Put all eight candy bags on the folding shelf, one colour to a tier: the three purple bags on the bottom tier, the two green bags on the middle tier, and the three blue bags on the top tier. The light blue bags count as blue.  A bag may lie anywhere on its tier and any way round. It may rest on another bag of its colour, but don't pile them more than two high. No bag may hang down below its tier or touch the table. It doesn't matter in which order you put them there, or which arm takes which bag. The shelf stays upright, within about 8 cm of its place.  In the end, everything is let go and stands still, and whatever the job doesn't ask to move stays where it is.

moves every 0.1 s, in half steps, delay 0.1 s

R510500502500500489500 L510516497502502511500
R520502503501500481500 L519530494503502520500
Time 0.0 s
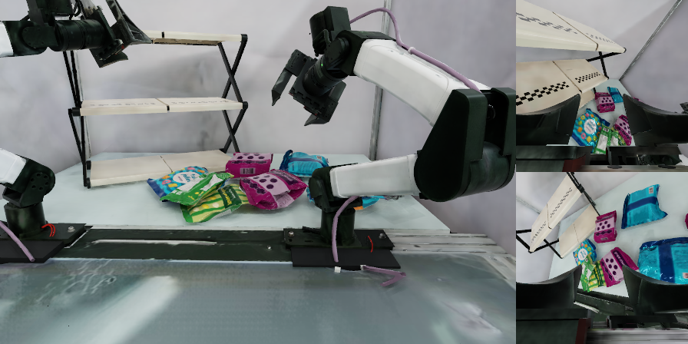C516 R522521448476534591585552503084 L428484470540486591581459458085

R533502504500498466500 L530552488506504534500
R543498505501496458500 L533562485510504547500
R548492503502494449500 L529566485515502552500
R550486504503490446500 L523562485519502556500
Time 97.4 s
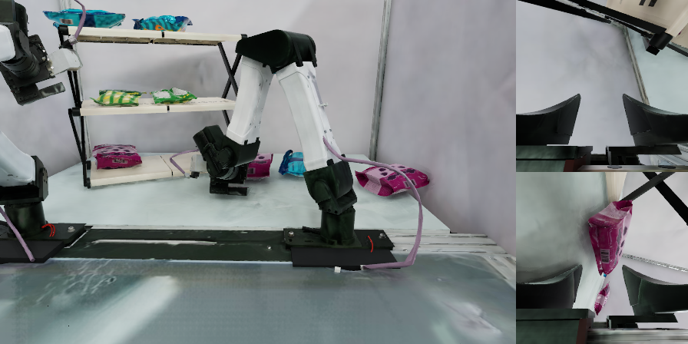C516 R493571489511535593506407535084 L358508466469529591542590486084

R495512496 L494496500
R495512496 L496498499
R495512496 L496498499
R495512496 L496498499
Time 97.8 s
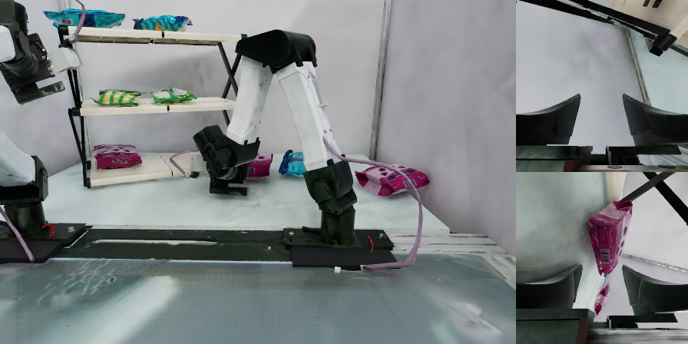C516 R493571489511535593506407535084 L358507466469527591541590487084

R495512496 L496498499
R497512514
R499512532 L496498499
R503512550 L496498499
R507512560 L496498499
R514512565
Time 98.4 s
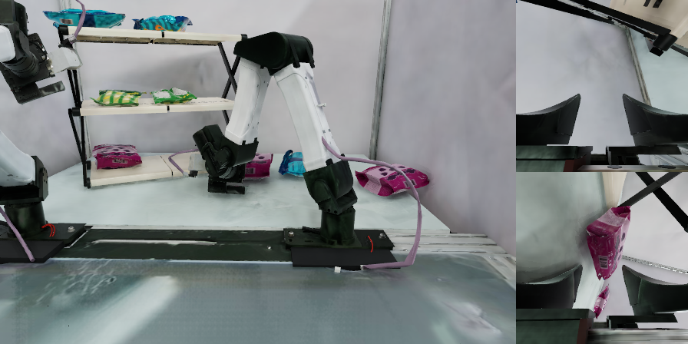C516 R492571493510535593507406535084 L358507466468527591541590487084

R515514563495498496500
R514514554494498493500
R514514548494498493500
R515514529494498493460
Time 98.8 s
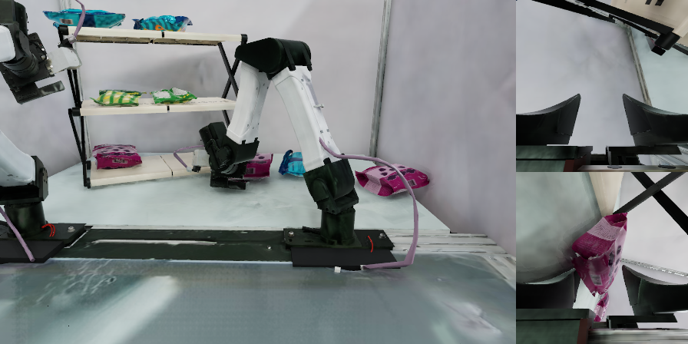C516 R492571503509535593509406534083 L358507466467527591541590488084

R516516514494498493460
R518510504495500492460
R516504504496502494460
R516502502498502495460
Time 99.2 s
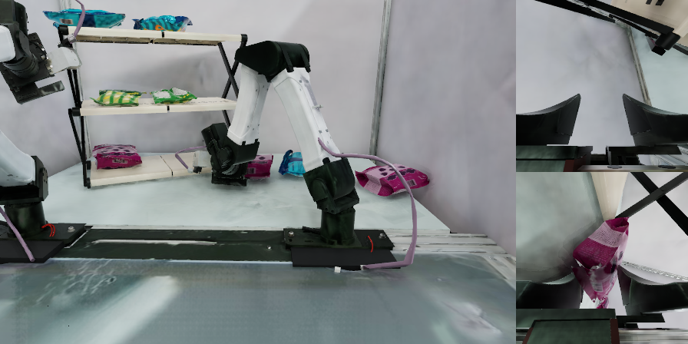C516 R492572505507536593507407536061 L358507466467527591541590488084

R518502503498504495460
R518502503498504495460
R512470496501502496490
R506438489505502498490
R490402475511498498490
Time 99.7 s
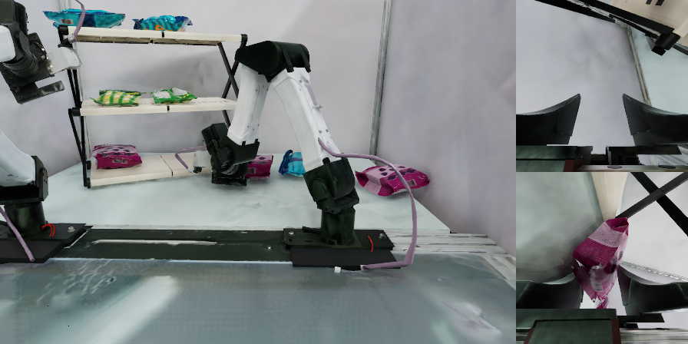C516 R492572505507537593507407536061 L358507466467527591541590488084

R477368466519496501490
R449348460530492505490
R433336462537490510490
R462366477536498507490
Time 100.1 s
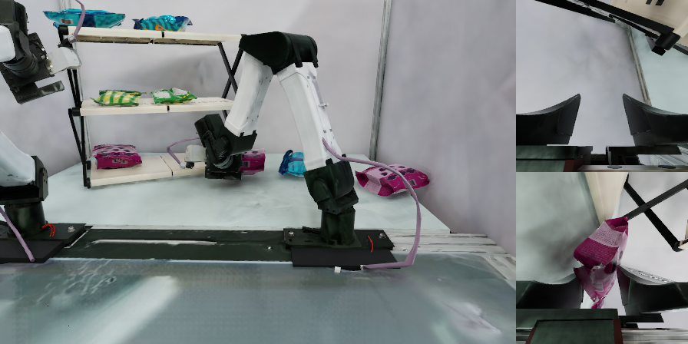C516 R484565499499537593502407537059 L358507466467527591541590488084

R494394493530508505490
R521408508526516505490
R529412513525518507490
R527412512524518509490
